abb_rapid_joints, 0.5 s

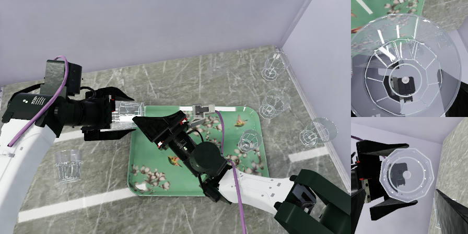R joints 39 110 48 69 9 78, 399 33 206, 85 51 12, 20 -11 -98, 86. L joints -17 116 109 -58 24 -99, 431 70 199, 24 -50 -83, 93 -13 35, 76. Camera 153 2 743, 41 -9 -91, -20 -98 1
T_ROB_R: MoveAbsJ [38.9,109.6,47.6,69.1,8.7,78.0], vmax, fine, tool0;
T_ROB_R: g_MoveTo 85.8;
T_ROB_L: MoveAbsJ [-17.3,115.6,108.8,-58.3,24.4,-98.7], vmax, fine, tool0;
T_ROB_L: g_MoveTo 75.8;

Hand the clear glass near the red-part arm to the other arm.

T_ROB_R: MoveAbsJ [38.5,115.4,57.9,62.8,8.3,77.9], vmax, fine, tool0;
T_ROB_R: g_MoveTo 86.0;
T_ROB_L: MoveAbsJ [-17.3,115.6,108.9,-58.2,24.3,-98.8], vmax, fine, tool0;
T_ROB_L: g_MoveTo 35.4;
